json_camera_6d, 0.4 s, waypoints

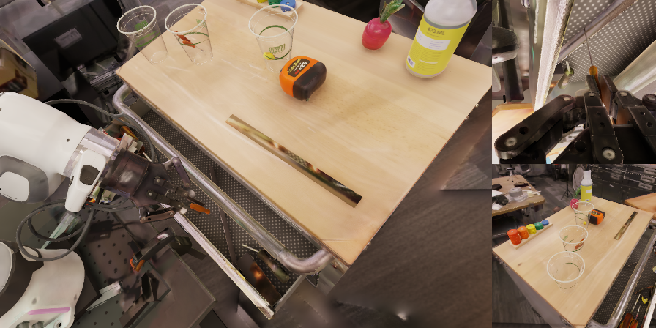R -94 81 532, 79 47 39, 47 -88 10, 11. Camera 451, -20 -46 -86
{"arm": {"position": [-0.094, 0.081, 0.532], "rotation": [-0.387, -0.106, 0.916, 0.471, -0.877, 0.097], "gripper": 0.011}}

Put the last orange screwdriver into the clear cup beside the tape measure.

{"arm": {"position": [-0.099, 0.082, 0.531], "rotation": [-0.386, -0.106, 0.916, 0.462, -0.882, 0.092], "gripper": 0.000}}
